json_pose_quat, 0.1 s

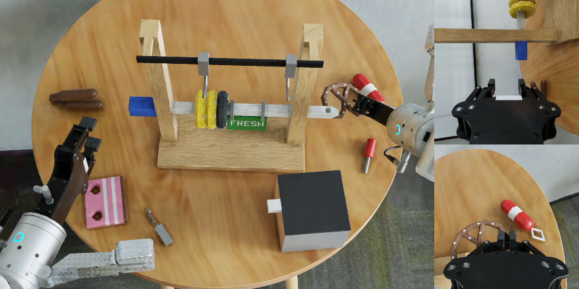R 636 -197 46, 65 17 -74, -18 -91 -37, 6. L 528 198 140, 95 -25 -17, -16 4 -99, 36. Camera 150 3 877, 45 3 -89, 2 -100 -2
{"right": {"position": [0.636, -0.197, 0.046], "rotation": [0.147, -0.921, 0.148, -0.330], "gripper": 0.006}, "left": {"position": [0.528, 0.198, 0.140], "rotation": [0.394, -0.468, 0.604, -0.511], "gripper": 0.036}}

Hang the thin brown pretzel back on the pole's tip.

{"right": {"position": [0.637, -0.209, 0.047], "rotation": [0.263, -0.876, 0.282, -0.288], "gripper": 0.000}, "left": {"rotation": [0.394, -0.468, 0.604, -0.510], "gripper": 0.037}}
